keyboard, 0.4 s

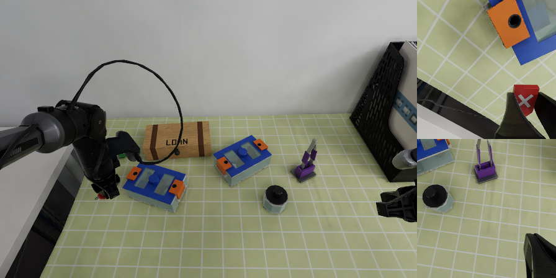R 320 402 210, -6 82 56, 99 0 11, 0. L -256 484 289, -13 99 -5, 63 4 -78, 23. Camera 567, -2 74 67, 100 3 0

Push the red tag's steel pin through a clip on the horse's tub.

L> d44 r22 w26 i9 q1 l6 x10
